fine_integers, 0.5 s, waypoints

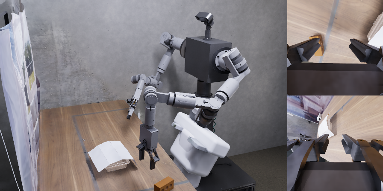R 524 31 152, 52 68 -52, 6 -64 -77, 35. L 603 574 133, 4 -6 -100, 28 -96 6, 74. Camera 1020 1681 923, -32 -88 -34, -94 34 0
52383,3127,15181,-21760,2244,-6508,3458,60324,57428,13335,30498,4382,415,7379

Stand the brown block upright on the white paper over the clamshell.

51921,2168,15266,-21860,2201,-6551,3560,54870,63953,12209,30640,5676,-1983,7420
